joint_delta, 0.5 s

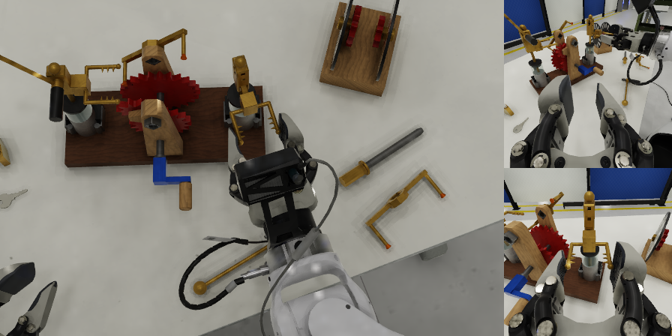R joints -90 -91 58 -88 -91 31 -5, 495 -44 145, 100 1 1, 1 -100 1, 55. L joints 48 -18 0 -91 43 -18 54, 388 232 169, 58 -82 4, -82 -58 0, 29. Camera 204 50 925, 30 -9 -95, -29 -96 0

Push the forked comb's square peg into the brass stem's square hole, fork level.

R510497504509504496500459 L500500500500500500500501
